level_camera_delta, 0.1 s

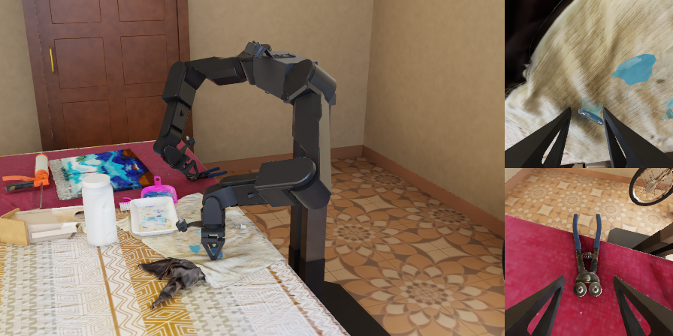R -244 764 2055, 55 71 43, 62 0 -79, 74. L -112 779 1415, -1 100 -1, -3 1 100, 47. Base. Camera 805, 0 34 94, 100 0 0

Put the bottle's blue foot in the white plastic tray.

R500500500500500500502 L500500500500500500495 B500500500
